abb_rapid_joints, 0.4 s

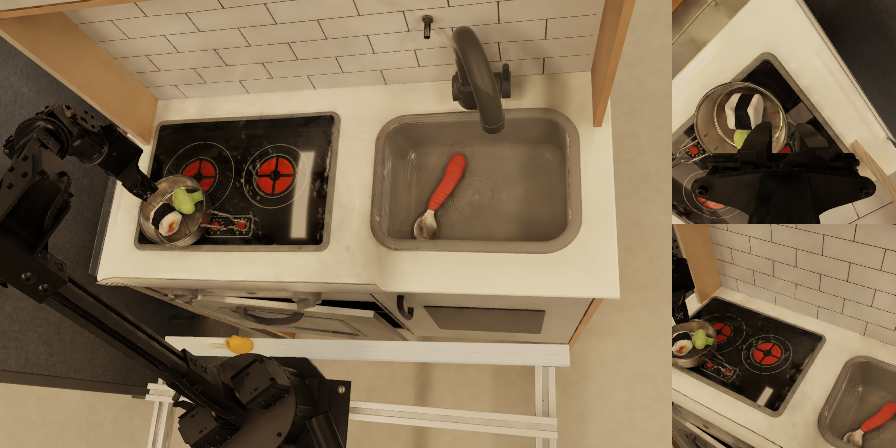R joints 40 25 12 2 52 77, 265 219 129, -1 -1 -100, 64 77 -2, 22. Camera -3 -250 767, 30 28 -91, 8 -96 -27
MoveAbsJ [39.7,25.0,11.8,2.4,52.3,76.9], vmax, fine, tool0;
g_MoveTo 21.6;

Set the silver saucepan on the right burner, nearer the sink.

MoveAbsJ [39.5,28.4,12.1,2.8,49.6,76.5], vmax, fine, tool0;
g_MoveTo 21.0;
